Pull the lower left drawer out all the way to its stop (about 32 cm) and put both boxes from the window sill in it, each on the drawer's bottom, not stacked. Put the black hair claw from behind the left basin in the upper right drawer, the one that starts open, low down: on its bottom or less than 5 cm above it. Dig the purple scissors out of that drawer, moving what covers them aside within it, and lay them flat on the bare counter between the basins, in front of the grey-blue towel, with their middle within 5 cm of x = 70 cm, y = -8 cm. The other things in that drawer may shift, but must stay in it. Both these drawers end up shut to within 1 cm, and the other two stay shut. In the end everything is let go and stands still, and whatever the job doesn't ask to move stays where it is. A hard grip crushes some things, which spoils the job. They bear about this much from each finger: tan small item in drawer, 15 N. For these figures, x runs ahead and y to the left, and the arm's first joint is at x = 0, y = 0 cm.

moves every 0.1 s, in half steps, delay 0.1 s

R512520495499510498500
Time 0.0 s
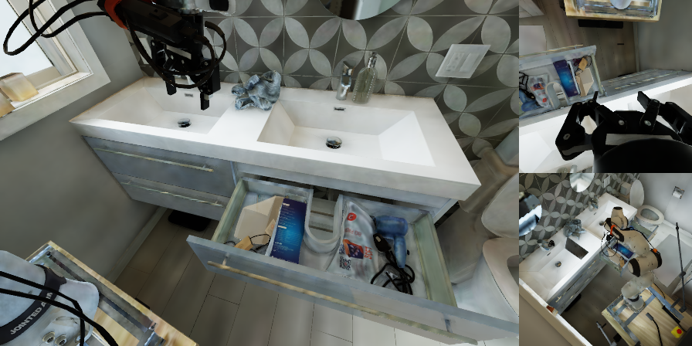C546 R458555359480598499414482548089e384475280

R522540492497520497500
R535564486496532495490
R547582481496540493490
R543576482498538494492
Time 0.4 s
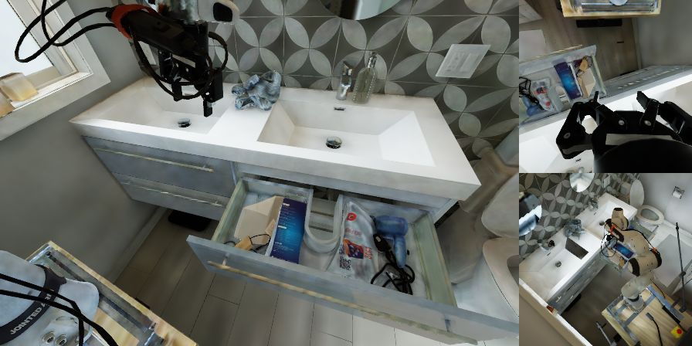C546 R461560358481598500418484555083e385475280

R544578481496540493494
R544576481496542493494
R538568483496538493500
R541572481496538493493
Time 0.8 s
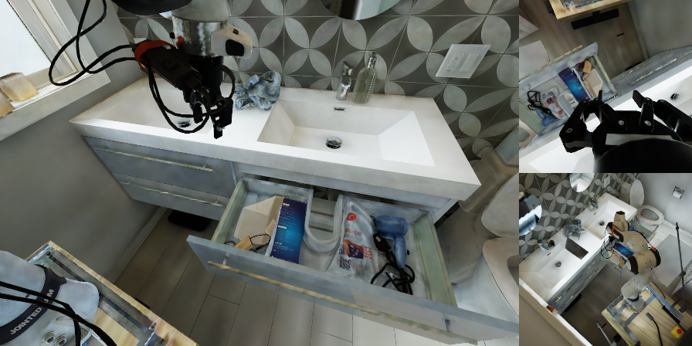C546 R467572356483599502430487570073e387475283

R544576481496540493493
R541568483496538493495
R543572482496540493494
R545576482496542493494
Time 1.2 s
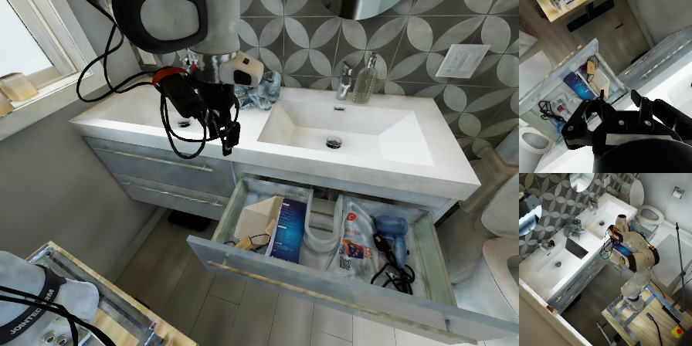C546 R472582353487599502444491582065e390476286

R541568483498538494494
R543574482498538494494
R545576482498542494494
R539568488499538496500
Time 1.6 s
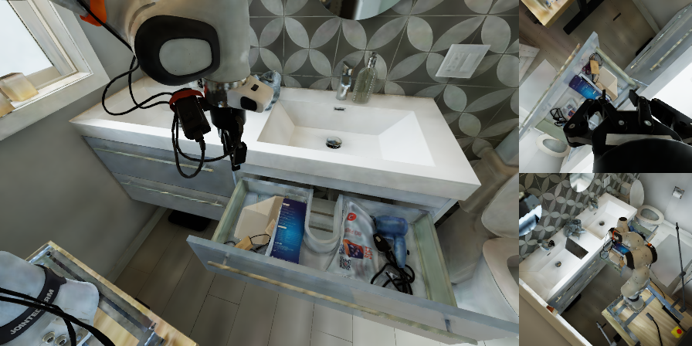C546 R478593351491600502460495591055e394477290

R541574486499540496494
R542578488500542494494
R539572488500540494495
R538578486499538496494
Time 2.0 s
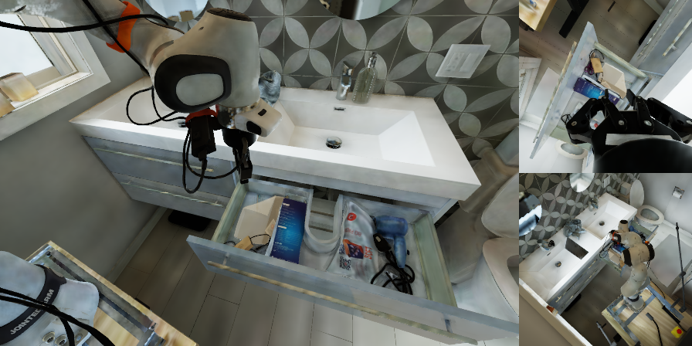C546 R484603348494600501477497597047e399479295

R538582486499538496494
R541588486499538496494
R531568490499530496500
R531570490499526496495
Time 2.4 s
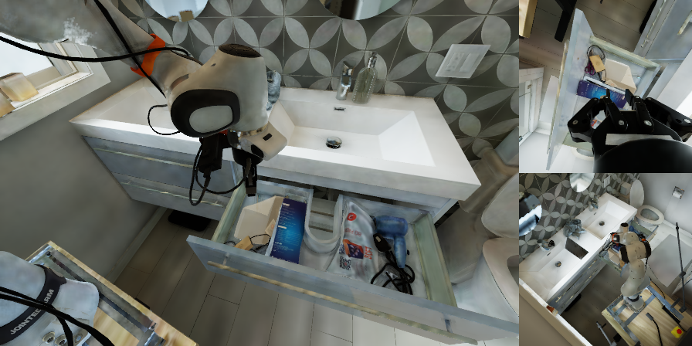C546 R489615346496600501494499600041e404482301

R529574491500526494495
R532584491502528496500
R528574489500522497500
R525580492500520497500
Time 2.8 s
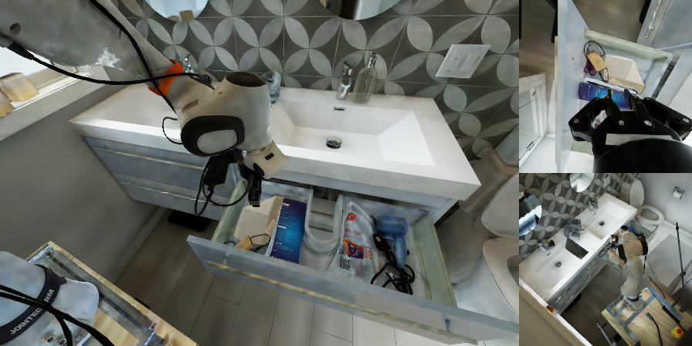C546 R492626344498600500506500600035e409486307

R525584495500518497500
R523592499500518497500
R521578500502514499500
R520578502502510499500
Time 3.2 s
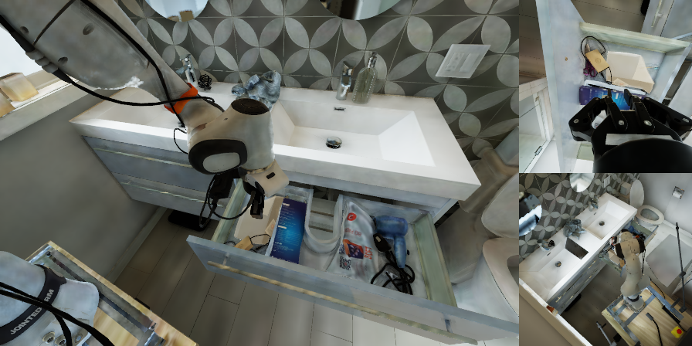C546 R494638342499600499513501599035e415492313

R517570504502508499500
R514566504503506497500
R514558504
R511550504
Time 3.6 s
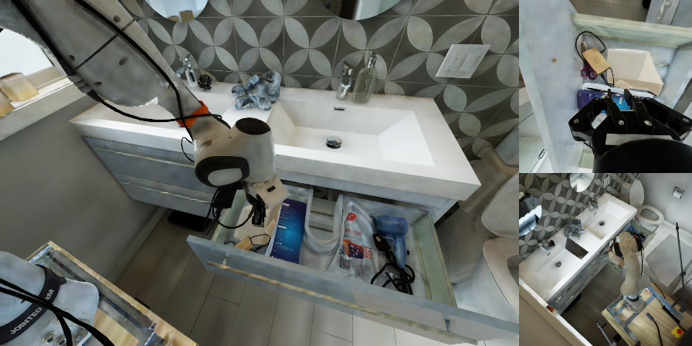C546 R494648341500600498517502599035e420497317

R512536505
R512528505
R512524505
R510522505
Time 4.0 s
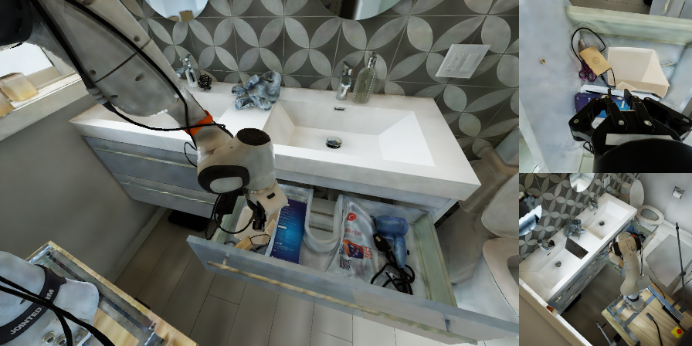C546 R495653341500600498518502598035e423501319

R508524504
R508524504
R508524504
R510518505
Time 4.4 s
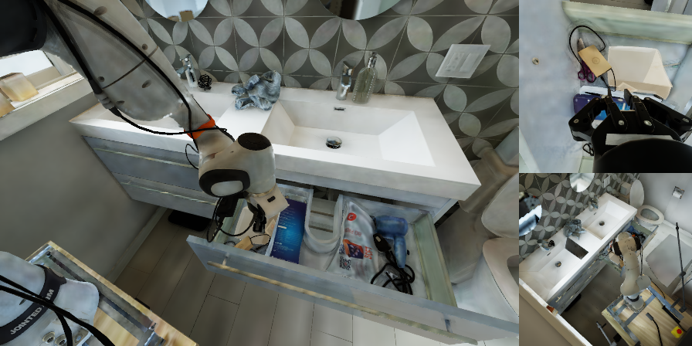C546 R495656341500600498518502598035e424503320

R510512505
R508506506
R508504506
R508502506
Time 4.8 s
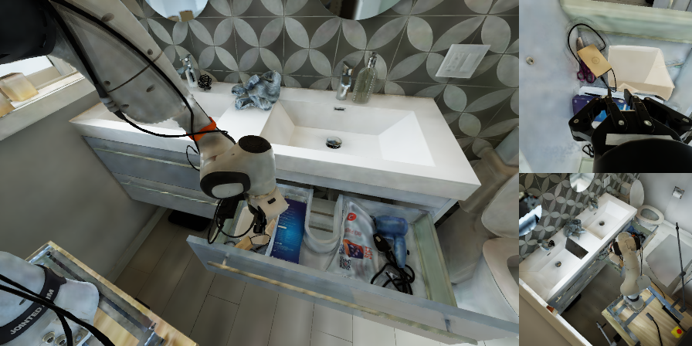C546 R495658341500600498518502598035e425504320

R505502503
R504502502
hold
hold
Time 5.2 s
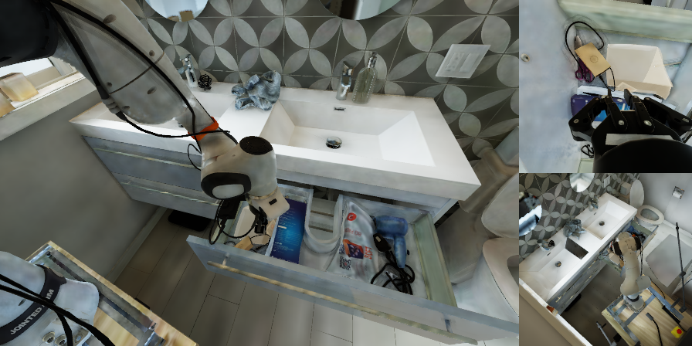C546 R496658341500600500518500598035e426504320

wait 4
R496520498
R493538498500498500500
R492552496
R493556495
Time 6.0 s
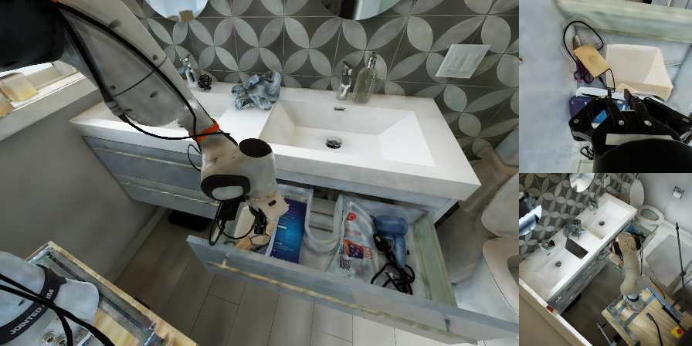C546 R495660341500600500517500598035e427506320

R497548497
R502540499
R504530502
R504524502
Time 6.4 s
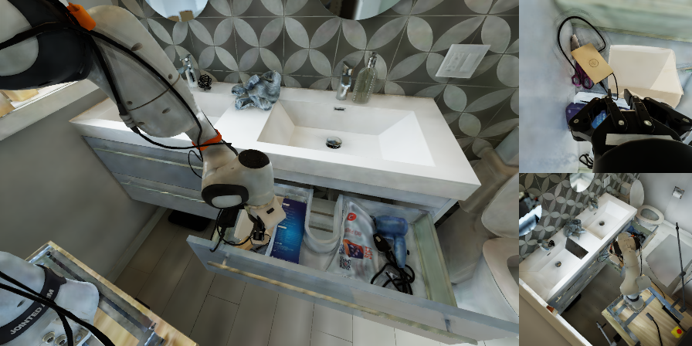C546 R494667341500600500517500599035e430510322

R504520502
R504518502
R503520500
R503520500
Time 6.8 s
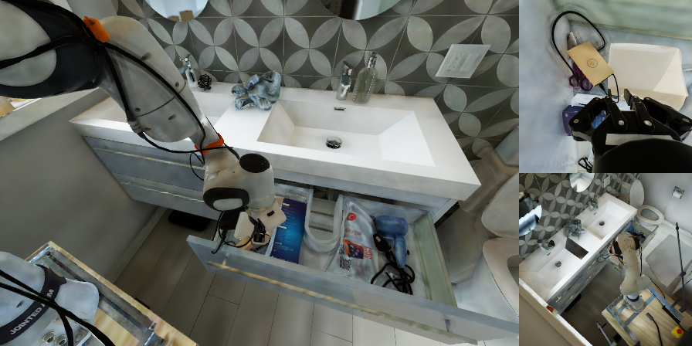C546 R494670341500600500517500599035e431513322

R503514500
R503508500
R503504500
hold
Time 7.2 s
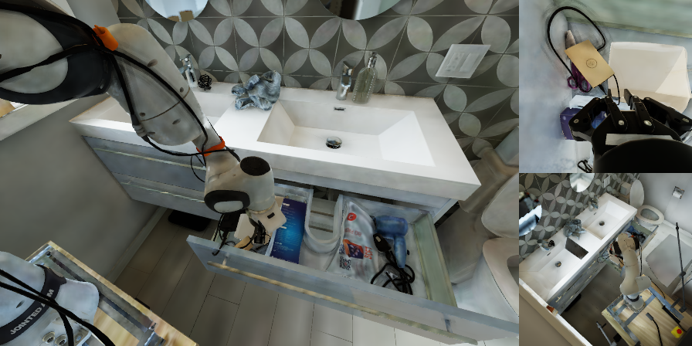C546 R494673341500600500517500599035e432514323

R501500502500498500465
R501500502500498500465
R500500500500498500468
R500500500500500500478
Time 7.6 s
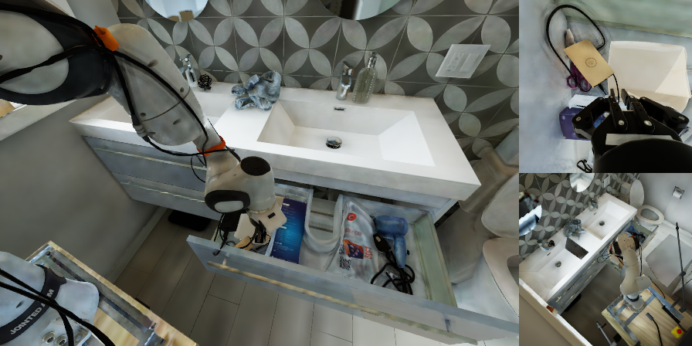C546 R494673341500600500516500599018e433514323

R499500498500500500487
hold
hold
hold
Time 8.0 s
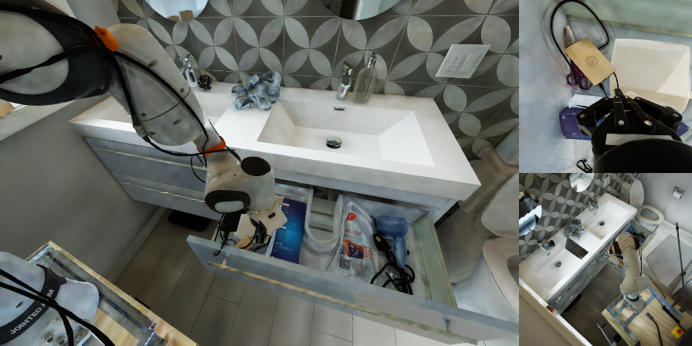C546 R495673341501600500516500599004e433514322

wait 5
R499488496
R501476492
R502460490
R502446487
R500428487
R494416487
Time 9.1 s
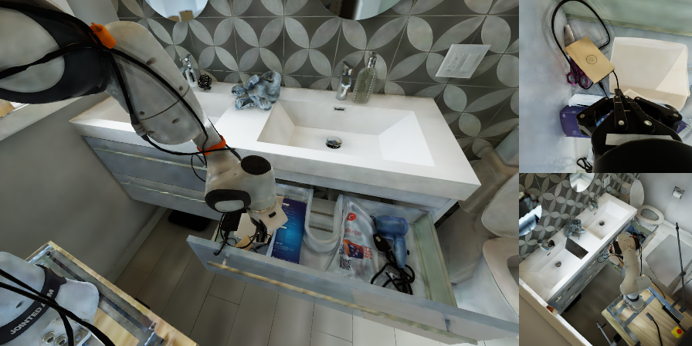C546 R496671341501600500516499599004e432513322

R492414496
R488416508497498505497
R490436532497498505497
R495454549495498504497
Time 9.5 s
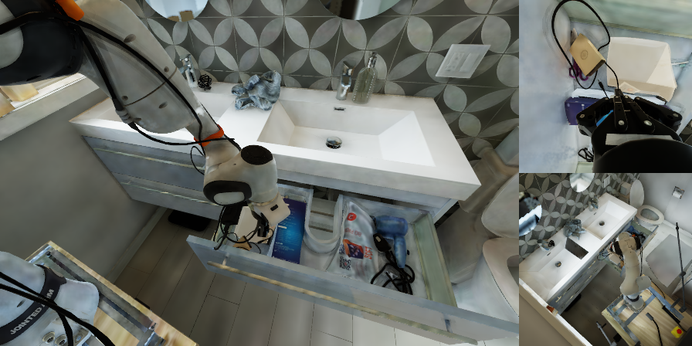C546 R497662342502600502516498599004e429508321

R501470562495498504497
R509480569494500505497
R517486569493500504497
R524492569491500502497
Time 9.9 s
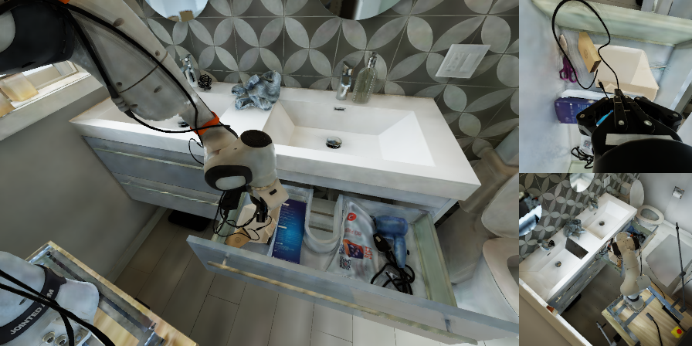C546 R496658353501600503516497599004e425507323

R529498568491500502497
R527502563491500502497
R526504543493500501497
R524510532492500499497
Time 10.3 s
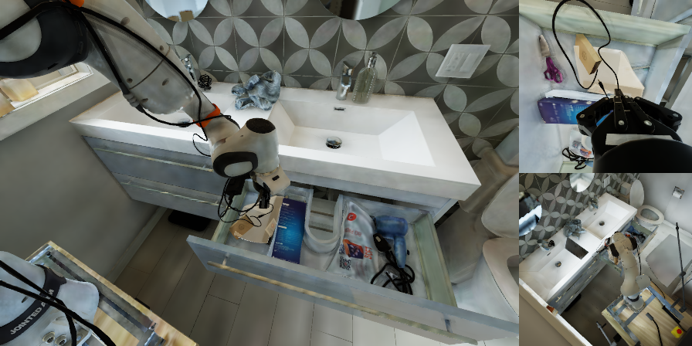C546 R498658364500600504516496599004e425510327

R522516523490500501497
R517512514490500501497
R515516511490500501497
R512516508491500502497
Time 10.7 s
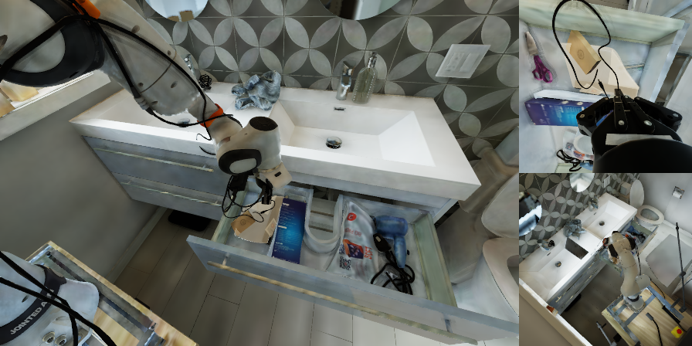C546 R500660369500600504516496599004e426514330

R512516505491498502497
R511510504491498502497
R512510505493500501497
R511510507493500501497
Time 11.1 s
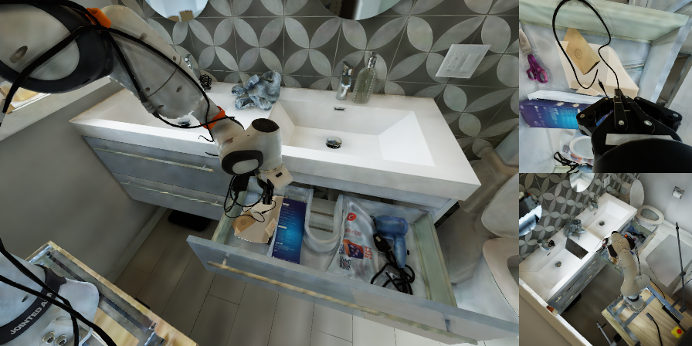C546 R501662371500600503516497599004e426516331

R509512508493500501497
R509516508493500501497
R507514505493500501497
R505512503493500501497
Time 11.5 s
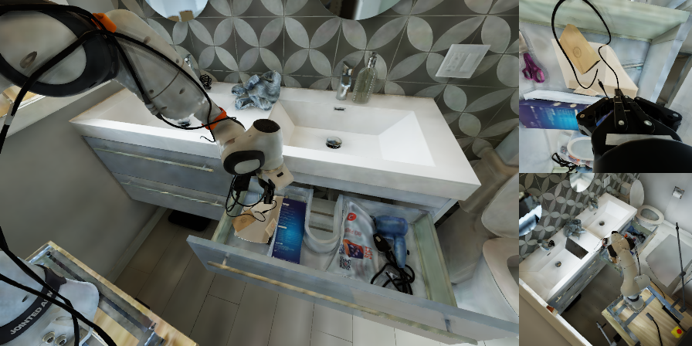C546 R502664372500600503515497599004e427518332

R504508502493500501497
R504506499493500501497
R504504499493500501497
R503502497493500501497
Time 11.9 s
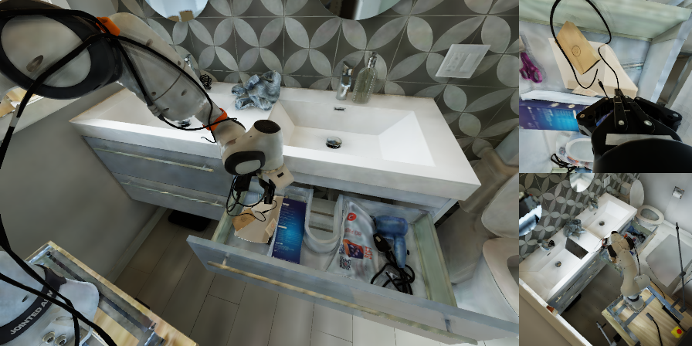C546 R502665372500600503515497599004e427519332

R503502497494500500497
R503500497
R502500496
R502498496
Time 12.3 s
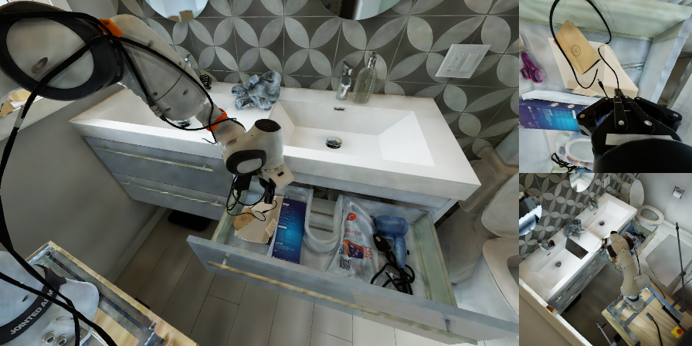C546 R502665373500600501516499599004e427520333

R502498496
R502498496
R502498496
hold
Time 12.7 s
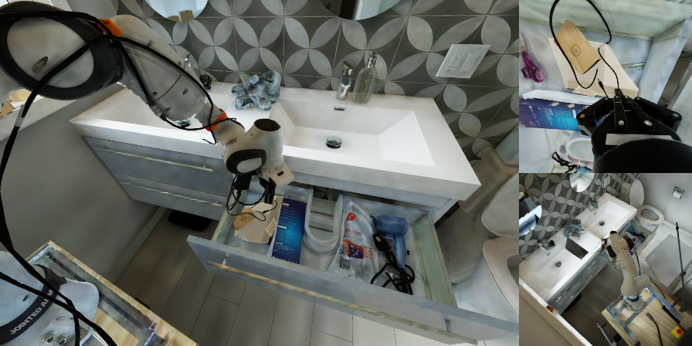C546 R502665372500600500516500599004e427520333

hold
hold
hold
R499500498500500500525
R499500498500500500525
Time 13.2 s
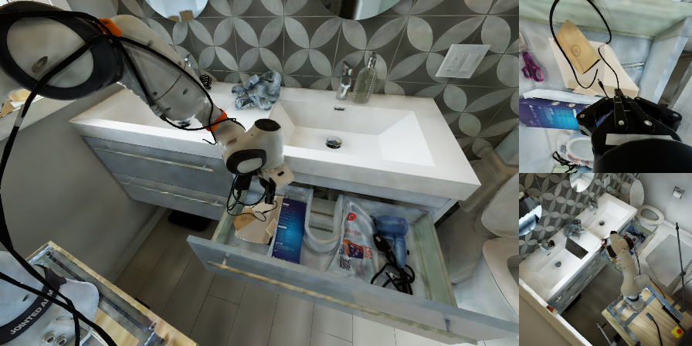C546 R502665372500600500516500599005e427520333

R497498500500500500522
R498498501500500500513
hold
hold
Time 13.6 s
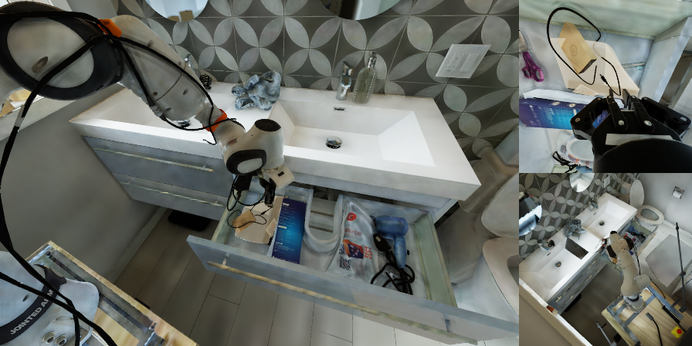C546 R502665372500600500516500599028e427520333

hold
hold
hold
hold
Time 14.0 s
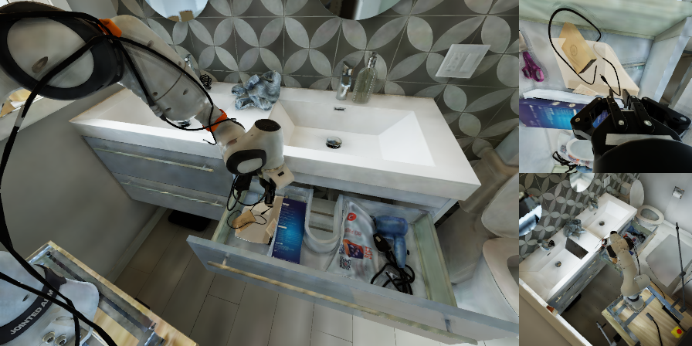C546 R502665372500600500516500599028e427520333

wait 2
R499474493
R497450484498502501500
R487446456491506505500
R473448428482510510500
R465460419481512511500
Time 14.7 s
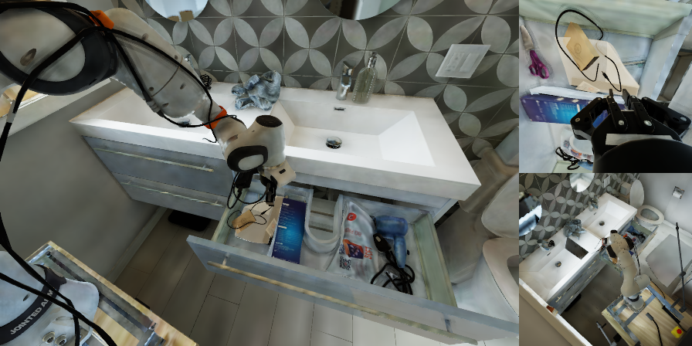C546 R503661369499600497516503599028e426518333

R460474410479514512492
R457484406476516512492
R456488401475516514494
R465490428482512510500
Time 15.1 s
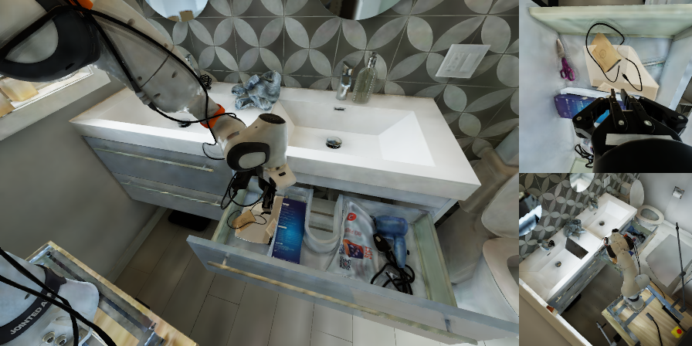C546 R499658356493599486522516596020e423514332

R465490430484512509495
R465492428484512509495
R464492423482512510500
R471492444488510508500
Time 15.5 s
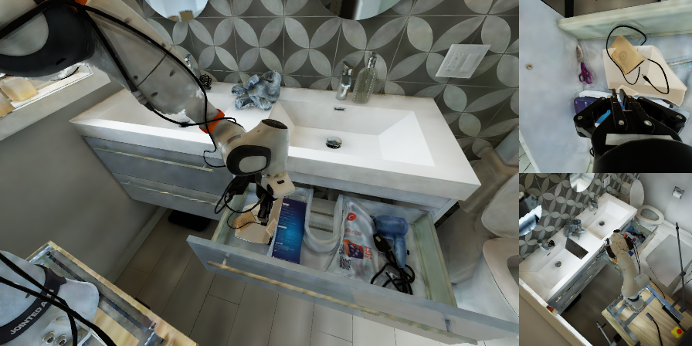C546 R496658345487596476527526593015e422513332

R475502455491508505491
R479512466495506504491
R478518468497504503494
R484520472
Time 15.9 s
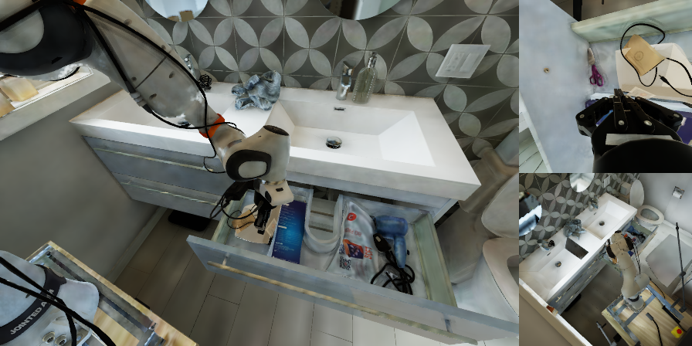C546 R493659337483595472529532590006e422513332

R490518479497502500500
R497520484499500498495
R501522486500500497495
R502524487
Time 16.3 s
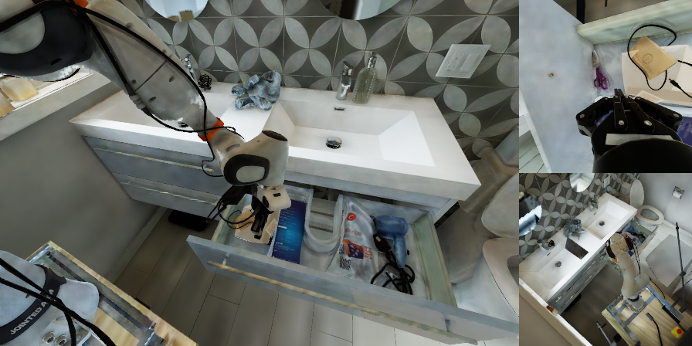C546 R490661334481594471530534589003e422514332

R504526486
R504526486
R505524490
R506520495
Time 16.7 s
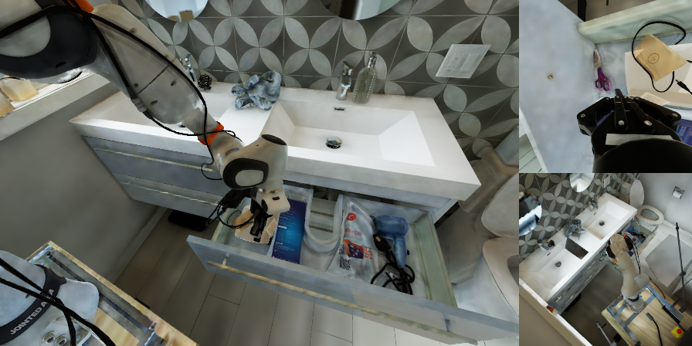C546 R490663332481593469530535589001e423515333

R507516499
R508512501
R507512502
R504510502
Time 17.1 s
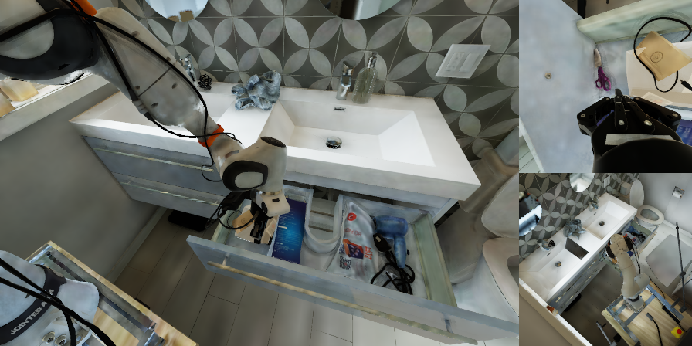C546 R490664332482593469530535589001e423515333

R500508503
R498506504
R498502504
hold
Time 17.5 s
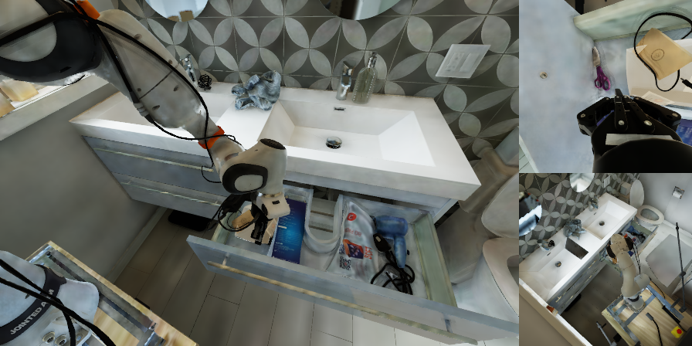C546 R490665331483594470530534589001e424515332

hold
hold
R489520499508504506500
R479542497513506510500
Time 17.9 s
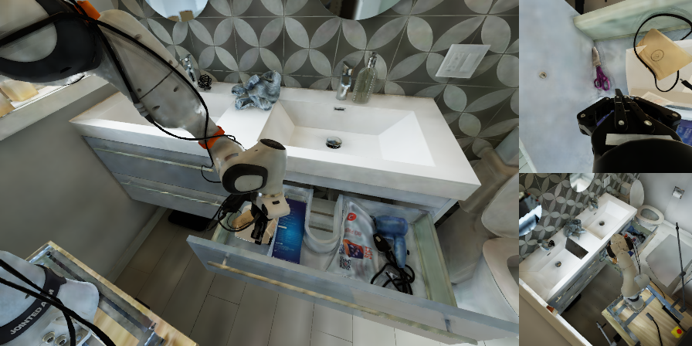C546 R490665332483594471530533590001e425516332

R477556491513504510500
R480562486509504508500
R486556483504502505500
R487548485
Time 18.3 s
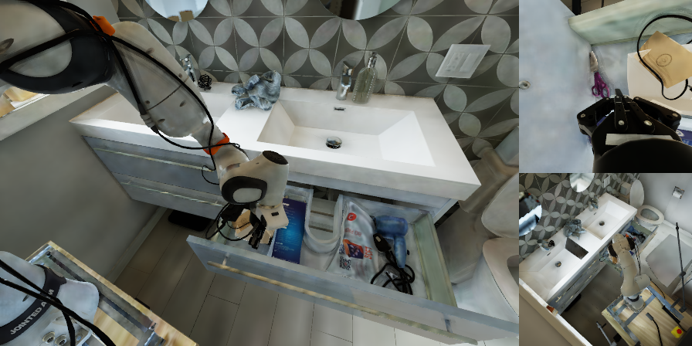C546 R487672330478595478531529591001e428518330

R494532481
R499518477
R509508477
R516502476
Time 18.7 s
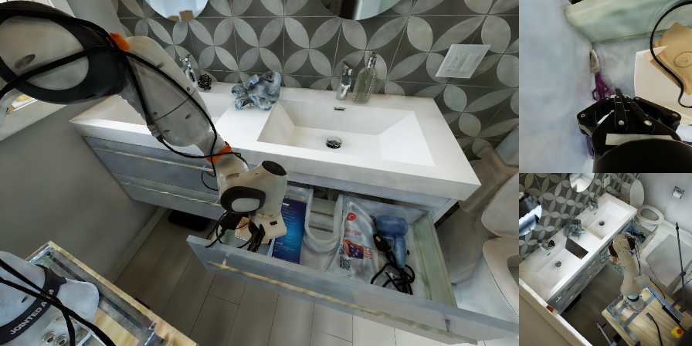C546 R486677328477595478530529591001e431521330

R518500474
R518500472
R518502472
R515502471
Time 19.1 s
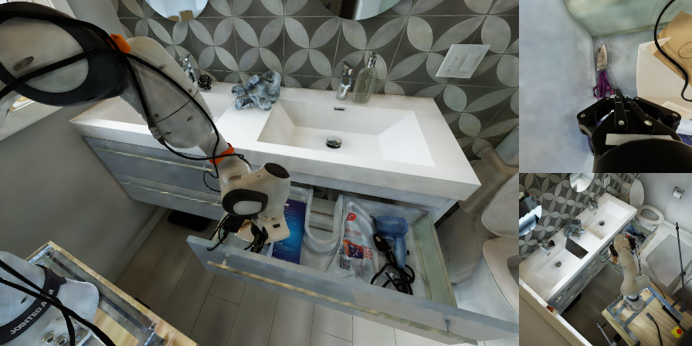C546 R488677326478595479531527591001e432521329

R514504473
R512504471
R509506474
R505506475
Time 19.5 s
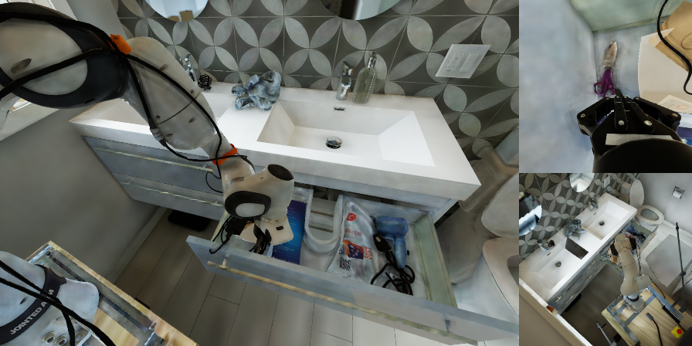C546 R490677325478596480531526591001e433521328

R503506476
R502506477
R503506479
R503506479
R502506480
